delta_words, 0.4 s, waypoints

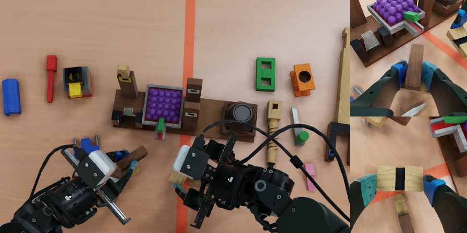R 17 864 159, -63 72 30, 40 -3 92, 49. L -83 857 177, 67 41 61, 67 0 -74, 16. Camera 914, 0 96 29, 100 0 0

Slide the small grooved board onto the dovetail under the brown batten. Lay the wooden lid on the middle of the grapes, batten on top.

R right 15 up 15 near 11 tipaway 2 ccw 18 tipright 1 close 41 L right 17 up 8 near 14 tipaway 2 cw 16 tipright 1 close 15
